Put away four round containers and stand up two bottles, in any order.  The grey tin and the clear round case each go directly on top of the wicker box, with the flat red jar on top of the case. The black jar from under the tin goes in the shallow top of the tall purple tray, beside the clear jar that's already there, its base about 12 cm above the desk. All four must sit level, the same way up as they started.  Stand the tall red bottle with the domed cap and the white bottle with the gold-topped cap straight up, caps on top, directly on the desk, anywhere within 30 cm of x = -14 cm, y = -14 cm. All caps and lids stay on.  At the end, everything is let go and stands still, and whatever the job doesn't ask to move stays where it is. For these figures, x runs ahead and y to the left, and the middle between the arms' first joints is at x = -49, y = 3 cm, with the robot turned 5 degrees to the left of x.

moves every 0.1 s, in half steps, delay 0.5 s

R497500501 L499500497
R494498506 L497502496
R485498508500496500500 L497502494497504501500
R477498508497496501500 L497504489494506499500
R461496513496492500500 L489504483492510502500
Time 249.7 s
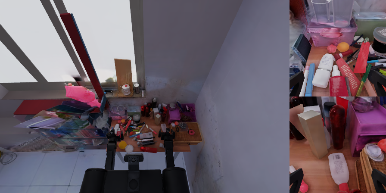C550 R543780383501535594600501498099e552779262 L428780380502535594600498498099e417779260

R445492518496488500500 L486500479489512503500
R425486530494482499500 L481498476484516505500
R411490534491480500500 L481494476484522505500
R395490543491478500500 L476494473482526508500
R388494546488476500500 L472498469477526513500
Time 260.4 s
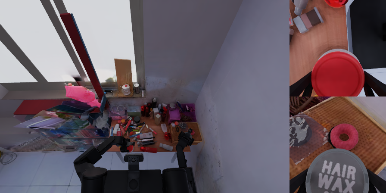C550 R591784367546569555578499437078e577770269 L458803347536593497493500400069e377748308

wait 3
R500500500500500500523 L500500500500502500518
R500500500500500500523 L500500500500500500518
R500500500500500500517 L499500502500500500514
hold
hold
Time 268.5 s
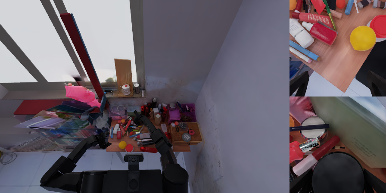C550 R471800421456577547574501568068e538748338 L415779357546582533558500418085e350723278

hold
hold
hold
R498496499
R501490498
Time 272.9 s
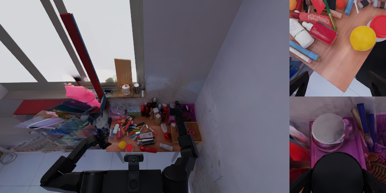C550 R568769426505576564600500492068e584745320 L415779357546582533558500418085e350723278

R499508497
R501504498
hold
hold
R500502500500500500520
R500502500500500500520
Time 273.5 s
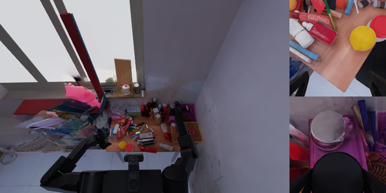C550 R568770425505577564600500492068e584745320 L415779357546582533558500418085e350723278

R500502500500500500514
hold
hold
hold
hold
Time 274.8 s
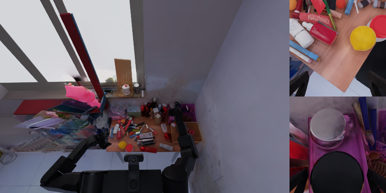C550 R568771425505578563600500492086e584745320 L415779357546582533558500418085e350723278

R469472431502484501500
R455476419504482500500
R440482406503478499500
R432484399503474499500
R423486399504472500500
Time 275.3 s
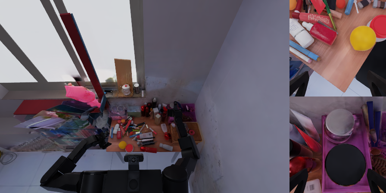C550 R563764419501578562600500499086e586746317 L415779357546582533558500418085e350723278

R418492396503472499500
R409500400501472498500e518498471
R402506403501470498500e514496483
R403508406500468496500
R399516409498470499500
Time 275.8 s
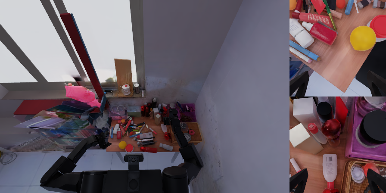C550 R548763398490579561599500517086e590751305 L415779357546582533558500418085e350723278

R390520413497470501500
R380520414499470502500
R379524416499470502500e460524515
R380528419496470503500e457522520
R383532430498468499500
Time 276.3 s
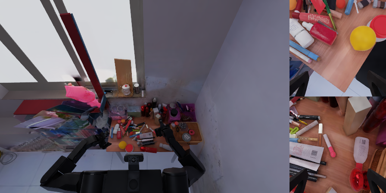C550 R524767373476580555591499541086e589755298 L415779357546582533558500418085e350723278

R381534442499470502500
R383546452497470501500
R390560463495472497500
R404562475496476495506
R415558488497480496506
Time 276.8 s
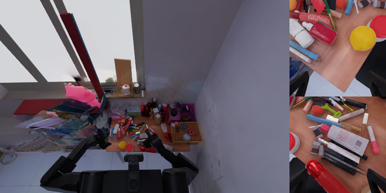C550 R498775355466581547580499560086e580762299 L415779357546582533558500418085e350723278

R437548498498486495506
R451538505498488495500
R470518513501492498500
R484510512
R494504506
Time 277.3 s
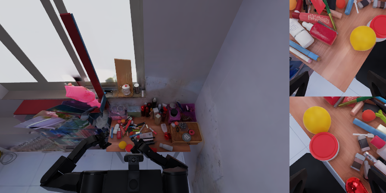C550 R470786345454581536563501578089e564769303 L415779357546582533558500418085e350723278

R495498502e500492516
R496496503e502492517
R498494504
R502496505
R503498504
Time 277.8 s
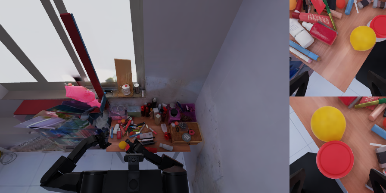C550 R461794345454582532558501581093e557770305 L415779357546582533558500418085e350723278

R503498504
R504500502
hold
hold
R494512503
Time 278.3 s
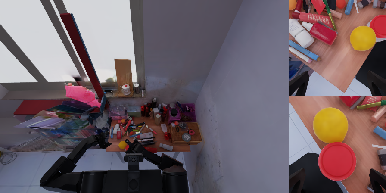C550 R460793345453582532557501582093e556769306 L415779357546582533558500418085e350723278

R485526506
R485542508
R481542506
R481536501
R485528499
R489524496
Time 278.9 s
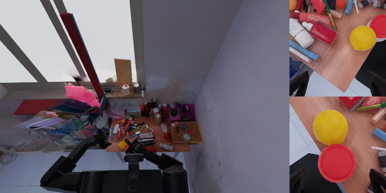C550 R460794346453582533557501582093e556769307 L415779357546582533558500418085e350723278

R489520494
R489518494
R487516495
R487516495
R488516493
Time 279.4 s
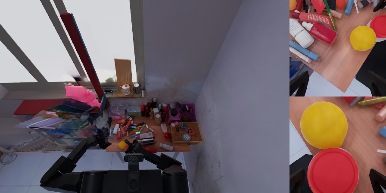C550 R458803348453582533558500582093e554769307 L415779357546582533558500418085e350723278

R489514492
R489508492500498500493
R489502492500498500493
R490500492
R491500495
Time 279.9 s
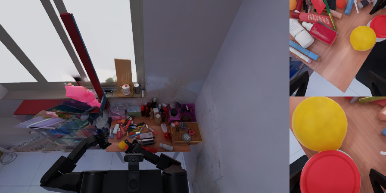C550 R457806349454582533558499582093e553770307 L415779357546582533558500418085e350723278

R491500495
R493500496
R496502495499500502492
R499504497500500500492
R501504498498500499485
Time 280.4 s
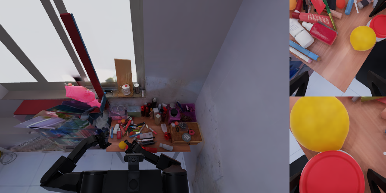C550 R457807349454582533557499582086e553770307 L415779357546582533558500418085e350723278

R500500500500500500485
R500498500500500500485
R500500500500500500485
R500500500500500500492
R500500500500500500492
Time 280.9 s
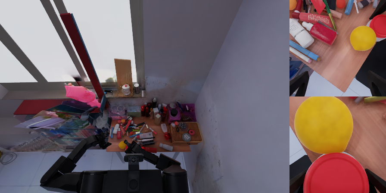C550 R456807348453582532557500582073e552770307 L415779357546582533558500418085e350723278

R500500500500500500492
hold
hold
hold
R504496497
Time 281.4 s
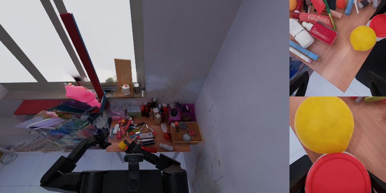C550 R456807348453582532557500582072e552770307 L415779357546582533558500418085e350723278

R506492497
R515486492
R522478489
R534470489502506501490
R546468491503510499490
R551460482502514501490
R554448480504518502490
R557440474503524504490
R562438470503528504490
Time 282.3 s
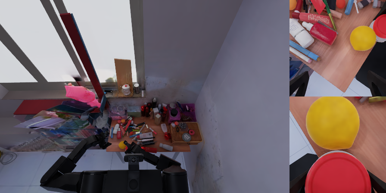C550 R457804345454583532557501582072e554771305 L415779357546582533558500418085e350723278

R572434469503532504490
R583434468503536504490
R596436475503538504490
R603442479501540503490
R617454495504542502490
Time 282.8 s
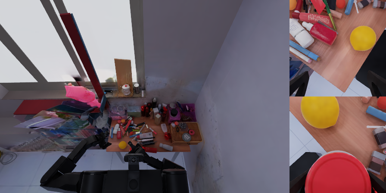C550 R468795340461583539570500571072e559772298 L415779357546582533558500418085e350723278

R621464504504542502490e547492430
R635476516503542499490e553486433
R634480521502544501490
R639484533502544496490
R636488540504542497490
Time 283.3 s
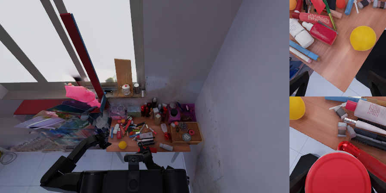C550 R492781333477583551592501539072e567773283 L415779357546582533558500418085e350723278

R630492546503542499490e542478477
R632496549500544496490e529484484
R625498559499546497490
R617498569499544497490
R611494581503544495490
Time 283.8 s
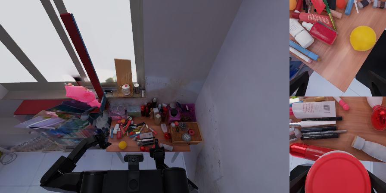C550 R523778339498583556600501501072e577770272 L415779357546582533558500418085e350723278

R604490584505544496490
R574502570501540503490
R558506561500536504490e372548535
R541512545502530508490e423522540
R541510538503520499490
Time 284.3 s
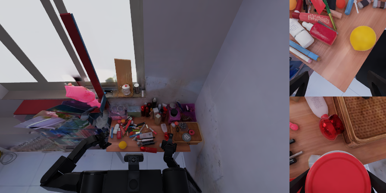C550 R549779350518583552595499468072e579769270 L415779357546582533558500418085e350723278

R530516521501516498490
R511520517500512500490
R503518511502508501490e462508507
R505514512e462508502
R503510506
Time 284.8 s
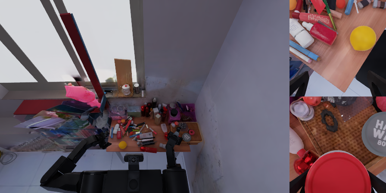C550 R565781364533583546582499443072e558777275 L415779357546582533558500418085e350723278

R506506506
R507504504
R505504503
R505504503e482502504
R504502505e482502504
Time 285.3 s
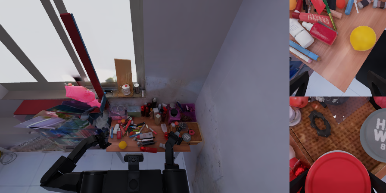C550 R567787366536582544578499437072e552779276 L415779357546582533558500418085e350723278

hold
R503500504
hold
hold
R502504501
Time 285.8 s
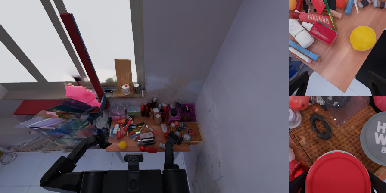C550 R567787367537582545578499437072e550779275 L415779357546582533558500418085e350723278

R502504501
R503504499
R503504499
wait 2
R500502500500500500520
R500500500500500500520
R500498500500500500515
R499490502
R499490502
R499492502
R499492502
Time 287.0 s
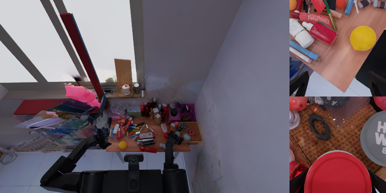C550 R568788367537582543577499437083e549779276 L415779357546582533558500418085e350723278

R498490499
R498488499
R499478497
R497472496
R498462499504496497500e486502504
R496458503506492497500e486502504
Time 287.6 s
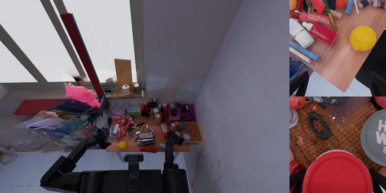C550 R567788367536583543577499437091e549779276 L415779357546582533558500418085e350723278

R496456500509488500500
R495456497508480498500
R501462489511472492500
R504468484511466488500e545494454
R501484469505464487500e550492438
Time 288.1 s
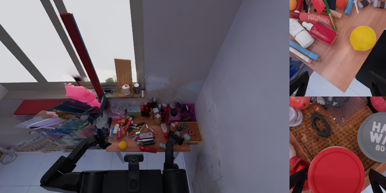C550 R567782365535583544579498439091e550779275 L415779357546582533558500418085e350723278

R496484470508462490500
R502482467507460483500
R500488463506460481500
R488496464503456481500
R486504463499454481500
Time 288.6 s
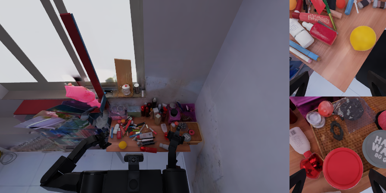C550 R563775365525578558592500460091e555778270 L415779357546582533558500418085e350723278

R482508465498454478500
R478512465498452478500
R468520467494450481500e585442478
R474524468492452477500
R474528472489448478500
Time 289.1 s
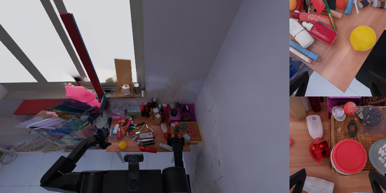C550 R558772357507572569599489502091e572771255 L415779357546582533558500418085e350723278

R475532475487450482500
R481540481485452481492
R483544486485452482492
R488542493486454483487
R494536503486456483492
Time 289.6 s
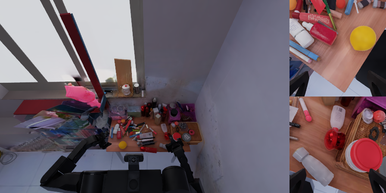C550 R550775350488573567586473544091e590759251 L415779357546582533558500418085e350723278

R494538503484460487488
R497536505485466490492
R504530505489474492491
R506524506490480492500
R510518503492488493500
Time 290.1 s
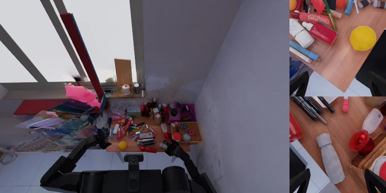C550 R543784346473583549554470579074e602750259 L415779357546582533558500418085e350723278

R509512505496494495500
R512508500496498495500
R512506500
R511504501
R511504501
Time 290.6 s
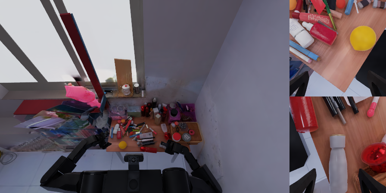C550 R541789346467587537533475591061e605746269 L415779357546582533558500418085e350723278

R511502501
R509500500
R504502500
hold
hold
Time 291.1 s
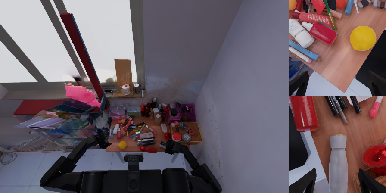C550 R541791347467588535532476592061e606746271 L415779357546582533558500418085e350723278

hold
hold
R499508502498502495500
R500516504498502492500
R492528510494504485500
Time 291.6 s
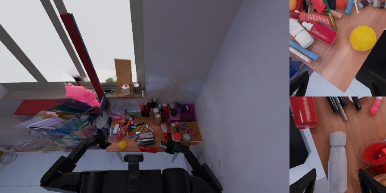C550 R542791347468588534531476592061e606746272 L415779357546582533558500418085e350723278

R493540512494508478500
R479528509498504492500
R480526503495504493500
R493526508494506485500
R483526511497504489500
R482522508498502492500
R486520504497502494500
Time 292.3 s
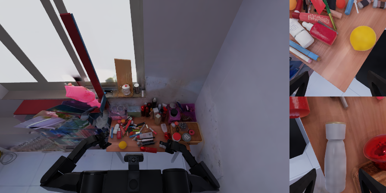C550 R544796348481593531531476592061e604748275 L415779357546582533558500418085e350723278

R487516507498502495500
R485516506e491504516
R485518506498502499500e493502517
R494516503
R497508505501500498492
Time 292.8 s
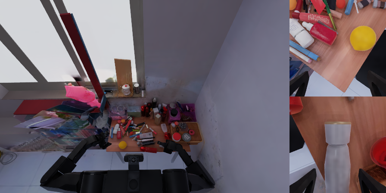C550 R544802349493596527531476592061e600752279 L415779357546582533558500418085e350723278

R496504503501500498492
R495502502501500498494
R494500503
R492500502
R492500502
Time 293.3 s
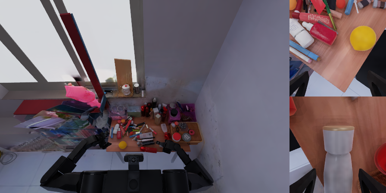C550 R543805350496597525532477592057e598753282 L415779357546582533558500418085e350723278

R490500501
R491500500
R495500502501500503492
R497500501502500501492
R500500500500500500485
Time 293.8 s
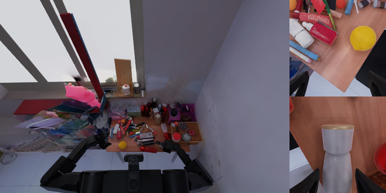C550 R543805350497597526531476592051e598753282 L415779357546582533558500418085e350723278

R499500497500500500485
R496500498499500502485
R496500498499500502485
R498500499500500500485
R498500499500500500492
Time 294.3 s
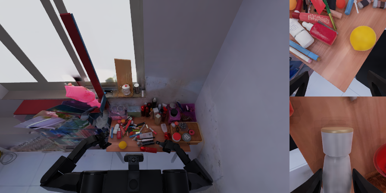C550 R543805350497596526532476592041e598753282 L415779357546582533558500418085e350723278

R500500500500500500492
R500502500500500500492
hold
R499500497
hold
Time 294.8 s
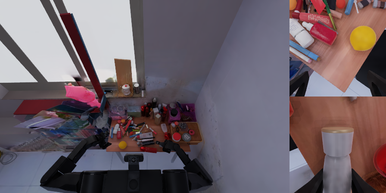C550 R543805350497596526532476592037e598753282 L415779357546582533558500418085e350723278

hold
R500496500501500503490
R500492500502500505490
R501482498504498509490
R504474497507498513490
R513468493510500515490
R521466491513502518490
R517464489517506523490
R512462491522510526490
